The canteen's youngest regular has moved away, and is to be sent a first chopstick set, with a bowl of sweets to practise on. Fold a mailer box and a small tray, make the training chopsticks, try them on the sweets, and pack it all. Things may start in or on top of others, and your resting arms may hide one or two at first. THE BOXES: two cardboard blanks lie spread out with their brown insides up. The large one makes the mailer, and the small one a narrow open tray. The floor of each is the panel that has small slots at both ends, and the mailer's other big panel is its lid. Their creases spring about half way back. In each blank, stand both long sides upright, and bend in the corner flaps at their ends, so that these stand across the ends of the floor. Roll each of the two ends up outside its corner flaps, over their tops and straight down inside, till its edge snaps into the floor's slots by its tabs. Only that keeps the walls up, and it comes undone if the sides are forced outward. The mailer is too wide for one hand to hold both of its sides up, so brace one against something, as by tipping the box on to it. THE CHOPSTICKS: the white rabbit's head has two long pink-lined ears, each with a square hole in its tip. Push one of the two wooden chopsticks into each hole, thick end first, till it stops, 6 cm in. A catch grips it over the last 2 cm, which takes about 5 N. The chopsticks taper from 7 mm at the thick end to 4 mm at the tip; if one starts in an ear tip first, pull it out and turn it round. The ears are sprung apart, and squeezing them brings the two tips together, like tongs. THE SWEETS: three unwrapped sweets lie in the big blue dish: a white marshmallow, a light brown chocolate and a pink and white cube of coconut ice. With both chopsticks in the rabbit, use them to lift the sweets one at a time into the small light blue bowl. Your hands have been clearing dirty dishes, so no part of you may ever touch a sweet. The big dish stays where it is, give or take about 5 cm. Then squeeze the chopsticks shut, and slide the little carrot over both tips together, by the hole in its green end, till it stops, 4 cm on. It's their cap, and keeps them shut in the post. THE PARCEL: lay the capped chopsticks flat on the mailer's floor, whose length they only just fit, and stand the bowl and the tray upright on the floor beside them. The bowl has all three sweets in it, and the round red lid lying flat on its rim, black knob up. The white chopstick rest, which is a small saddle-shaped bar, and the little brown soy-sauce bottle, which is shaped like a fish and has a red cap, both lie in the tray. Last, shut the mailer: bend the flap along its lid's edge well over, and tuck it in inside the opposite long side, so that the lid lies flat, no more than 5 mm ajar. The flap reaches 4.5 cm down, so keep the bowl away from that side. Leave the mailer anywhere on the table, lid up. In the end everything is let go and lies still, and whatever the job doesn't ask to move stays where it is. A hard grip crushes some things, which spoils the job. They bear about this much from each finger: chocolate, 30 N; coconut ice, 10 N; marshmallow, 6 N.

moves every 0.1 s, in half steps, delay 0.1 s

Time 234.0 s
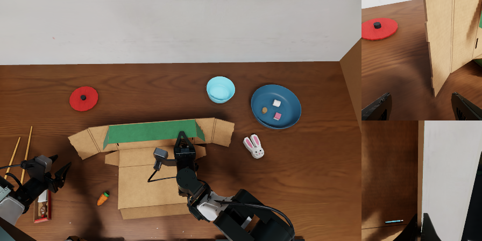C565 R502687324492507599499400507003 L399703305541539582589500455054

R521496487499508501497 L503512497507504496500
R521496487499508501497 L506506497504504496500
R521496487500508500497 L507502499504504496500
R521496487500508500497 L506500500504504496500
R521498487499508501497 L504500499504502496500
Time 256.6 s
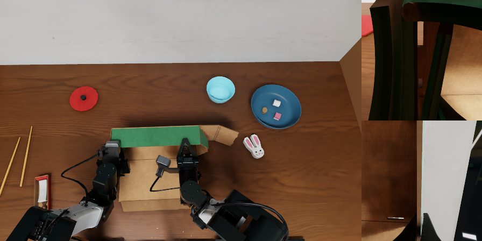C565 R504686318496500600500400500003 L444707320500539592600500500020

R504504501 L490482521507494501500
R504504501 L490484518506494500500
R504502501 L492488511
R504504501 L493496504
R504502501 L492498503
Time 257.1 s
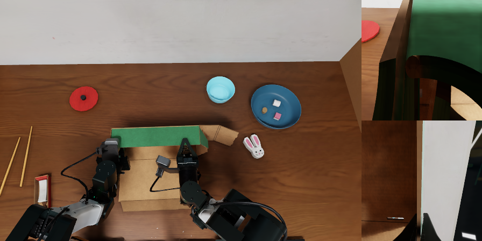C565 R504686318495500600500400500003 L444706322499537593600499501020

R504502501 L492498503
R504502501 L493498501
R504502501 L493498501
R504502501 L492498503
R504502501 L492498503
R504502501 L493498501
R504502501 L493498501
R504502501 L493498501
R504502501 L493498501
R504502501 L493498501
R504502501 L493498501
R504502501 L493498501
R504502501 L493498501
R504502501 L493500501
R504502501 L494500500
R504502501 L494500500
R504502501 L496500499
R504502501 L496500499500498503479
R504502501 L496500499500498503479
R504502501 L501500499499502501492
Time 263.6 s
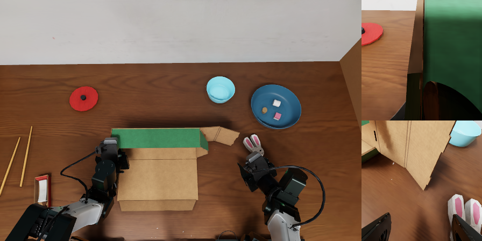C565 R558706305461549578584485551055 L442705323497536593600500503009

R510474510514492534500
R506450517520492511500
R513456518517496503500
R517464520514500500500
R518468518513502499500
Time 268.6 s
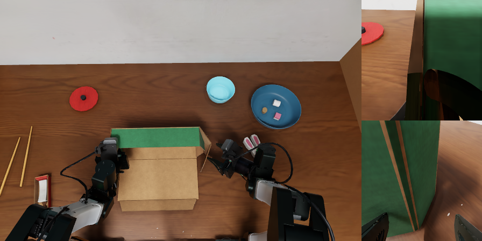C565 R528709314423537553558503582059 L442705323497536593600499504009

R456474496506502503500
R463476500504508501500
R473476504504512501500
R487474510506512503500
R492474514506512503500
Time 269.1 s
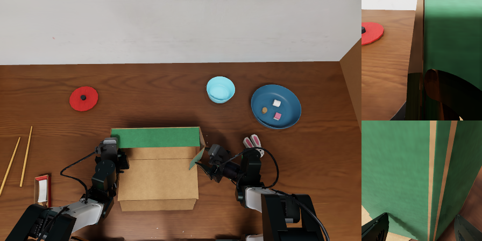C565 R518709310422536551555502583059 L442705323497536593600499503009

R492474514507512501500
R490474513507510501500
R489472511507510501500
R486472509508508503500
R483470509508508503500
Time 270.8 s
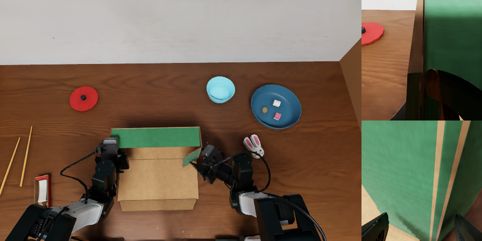C565 R514709310426537556561502579059 L442705323497536593600500503009

R497478506506500503500
R497480506506500503500
R497480506507498501500
R497480506507498501500
R497480506507498501500
R497480506507498501500
R497480506507498501500
R497480506507498501500
R497480506507498501500
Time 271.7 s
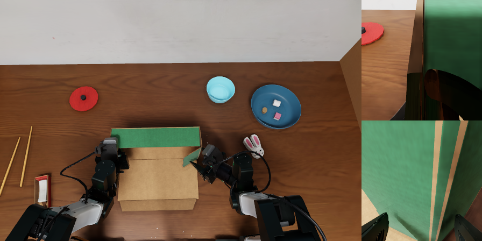C565 R514708310426537557562502579059 L442705323497536593600500503009

R497484506506498503500
R497490506
R499492504
R499492504
R499492504
R494492509504516501500
R493492513504534501500
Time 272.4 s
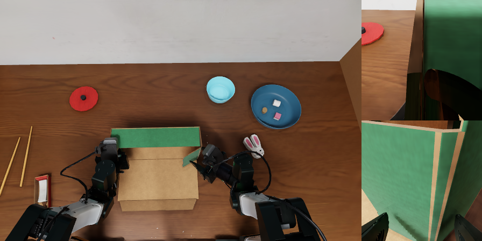C565 R513706311426534558562500579059 L442705323497536593600500503009

R496504513496550501500
R501510513492558503500
R506508517493562504494
R510508518493564504494
R513508521494566506500
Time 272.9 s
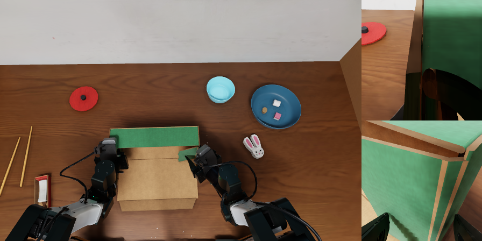C565 R510705313446533577581497558056 L441705323495536593600500505009

R517508523496566504500 L504500501
R521508530496566504500 L504500501
R524506535499568504500 L504500501
R530504538500570503500 L504500501
R534504537500572503500 L504500501
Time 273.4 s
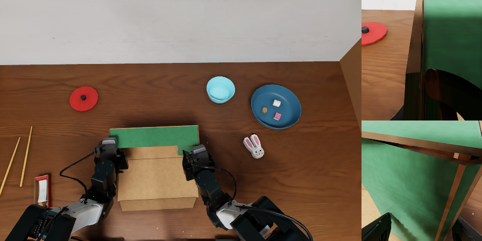C565 R509705316474534591596499528055 L441705323495536593600500505009

R545500542503556503485 L504500501
R554496548504540501485 L506500503
R548498539503526500483 L507500501
R538498532503518500490 L506500503
R534502523501516499485 L504500501
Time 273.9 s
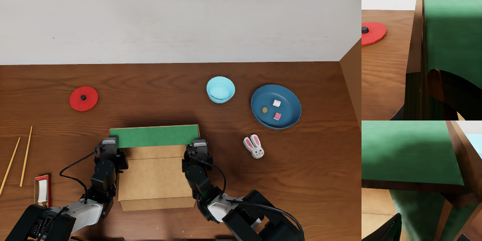C565 R512705321492534594600500508033 L441705323496536593600500505009

R535504518501514499489 L504500501
R531504517503514497495
R527504513501512496500
R527508510500514494500
R527508510500514494500
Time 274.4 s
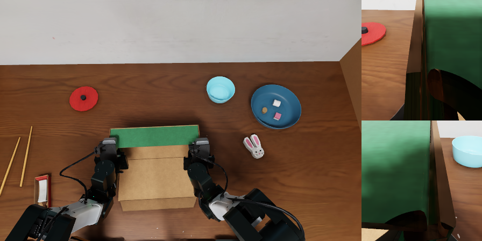C565 R513705323492533594600502507021 L441705323496536593600500504009

R527508510500514494500
R527508510500514494500
R527508510500514494500
R527508510500514494500
R525506508500512494500
R521504507499510496500
R517502506500508497500
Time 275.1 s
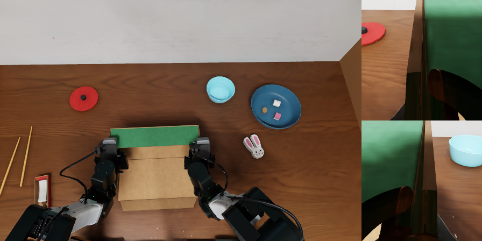C565 R514705323494533594600501505021 L441705323496536593600500504009

R517502506500508497500
R516502504500508497500
R516502504500508497500
R516502504500508497500
R516502504500508497500
R516502504500508497500
R516500504500508497500
R514500503500506497500
R511500503500506497500
R511500503500506497500
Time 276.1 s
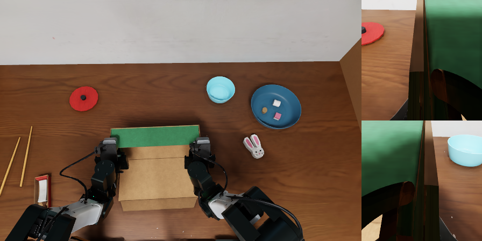C565 R515705324495533594600501505021 L442705323497536593600500503009

R511500503500506497500
R511500503
R511500503
R511500503
R510500501501504499479
R510500501501504499479
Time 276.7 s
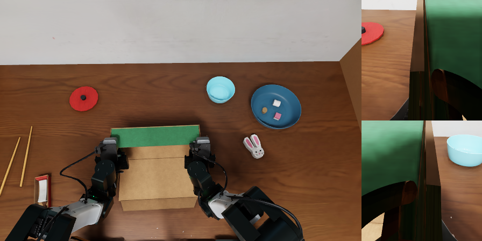C565 R515705324497534594600500504015 L442705323497536593600499503009

R507500499500504500491 L494500500
R504500499500502500492 L494500500
R504500499500502500492 L494500500
R504500499 L496500499
R504500499 L496500499
R506500500
R504500499 L496500499
R504500499 L496500499
R504500499 L496500499
R504500499
R504500499
R504500499
R504500499
R504500499
R504500499
R504498499
R504500499
R504498499
R504500499
R504498499
R504500499
R504500499
R504500499
R503490503486500500492 L503490503484498501492
R501484507470496499492 L509482508469498500492
R501474507465494502492 L511472511465498499492
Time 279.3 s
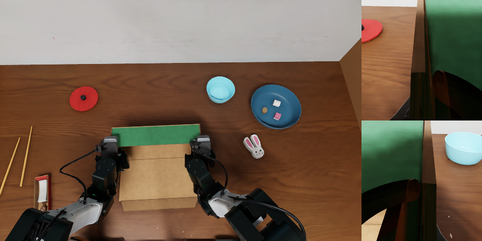C565 R516705324498539592600499503009 L443705323497542591600500503009

R500474508463494503492 L511472514466500497492
R499476507463494503492 L510472513466500497492
R496474507465494504492 L507474513466500497492
R494476509465496504492 L506474514469500497492
R494476509465496504492 L507476518469502497492
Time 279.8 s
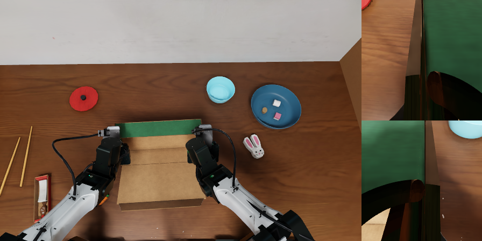C565 R518704324499569573600498504009 L445705321497571571600500505009

R496480510466498506492 L507478518467502499492
R492488511465498507492 L503480520467502502492
R490494510465498507492 L500484517467502502492
R489496509465498507492 L500488517469502500492
R489500506463498509492 L500492514469502500492
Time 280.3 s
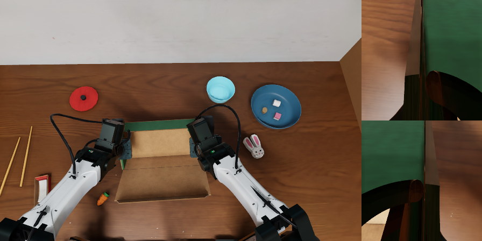C565 R520703322501588547600496505009 L447705320500589545600498505009

R489502506463500509492 L499494513467502502492
R489508503463500509492 L500498511467502502492
R489512503463500509492 L499500510467502502492
R487516499463500509492 L499504507467502502492
R487518496462502510492 L497508506467502502492
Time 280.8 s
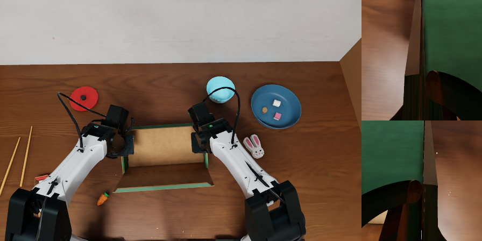C565 R522706319503599517600496506009 L449709316502599514600498505009

R487522493460502509492 L497512503467502502492
R487526490460502509492 L497516500467502502492
R486532489463504509492 L496520499469504503492
R486530489466504509492 L496520499472504503492
R483526492475504509492 L493514504480504503492
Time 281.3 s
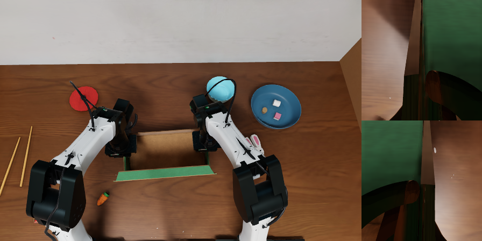C565 R524711315505599486600496507009 L451714311503599484600498506009

R482522496480504509492 L492510509486504503492
R482518496484506510492 L490506510492504503492
R482518496486506509492 L490506510492504503492
R480518494486506509492 L492506509492504503492
R483520494486506509492 L492508509492504503492
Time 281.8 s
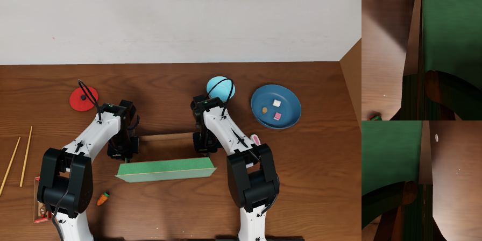C565 R525715312505596472600497507009 L452718308504595470600498507009

R483520494486506509492 L492510509492504503492
R483518494489506509492 L492510509494504503492
R482514499493506507492 L492506511
R482512499496506507492 L490506513
R482510499496506507492 L490504513
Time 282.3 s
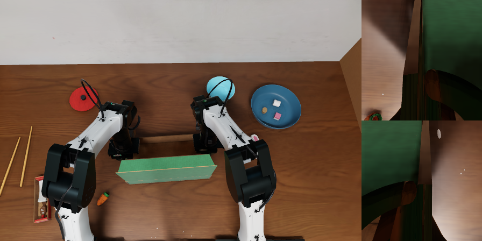C565 R525717312505594467600498507009 L452719307504594465600499507009

R482510499496506507492 L490504513
R482510499496506507492 L490504513
R482510499496506507492 L490504513
R482510499496506507492 L490504513
R483508500497504506492 L490504513
R483506500497504506492 L492504514
R484506499497504506492 L493502513
R484506499499504504492 L493502513
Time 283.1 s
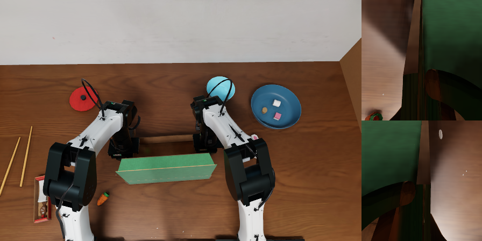C565 R525717311504594465600498507009 L452719307503593464600499506009

R486504497499504504492 L493502513
R486504497499504504492 L493502513
R486504497499504504492 L493502513
R486504497499504504492 L493502513
R486504497499504504492 L493502513
R486504497499504504492 L493502513
R486504497499504504492 L493502513
R487504499 L494502511
R489504497 L494502511
R490504499499502504522 L494500511
R490504499500502503522 L494500511
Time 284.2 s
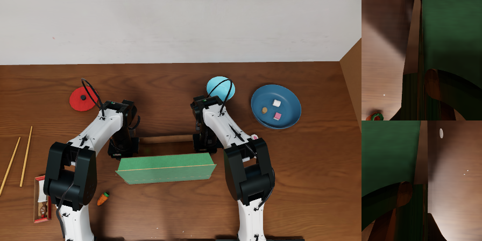C565 R525718311504593465600498505012 L451719307503593463600499506009

R492502497499500504515 L494502511
R491492494500496506500 L499502510
R491492494500492506500 L499500510
R491492494500492506500 L499500510
R491462494499492507500 L499500510
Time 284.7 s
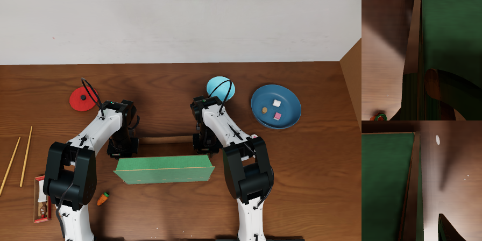C565 R524719312504593465600497501030 L451719307503593463600499503009

R491432494499492507500 L500500511
R490408499503492508500 L500500511
R489398503507492510500 L500502511
R484396496511492523500 L500502511
R482392490517494537500 L500500511
